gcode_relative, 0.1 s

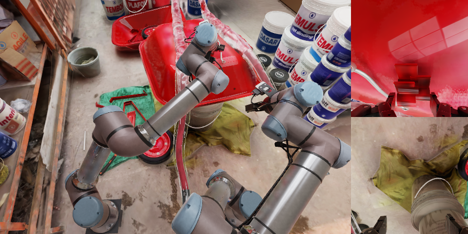R 375 -413 609, 47 3 -88, -3 100 2, 87. L 700 -228 711, 70 -27 -67, 36 93 0, 57. Camera -102 -20 1275, 56 -2 -83, -3 -100 0

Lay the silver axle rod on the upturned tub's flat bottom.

T2 G91 G1 X-1.2 Y0.4 Z2.1
